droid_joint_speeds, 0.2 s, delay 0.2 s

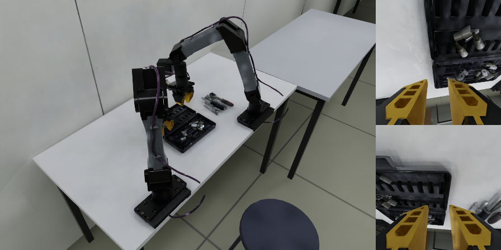R joints 31 113 81 -66 -10 31, 269 -115 58, -21 8 -98, -2 -100 -8, 32. L joints -41 102 68 -61 13 -38, 192 91 66, -22 -11 -97, -4 -99 12, 32. Camera -422 658 854, 48 -56 -67, -75 -66 0

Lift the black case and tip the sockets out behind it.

[0.00, 0.08, -0.04, 0.00, -0.01, 0.00, 0.65, -0.01, 0.07, 0.01, 0.00, 0.00, 0.02, 0.65]
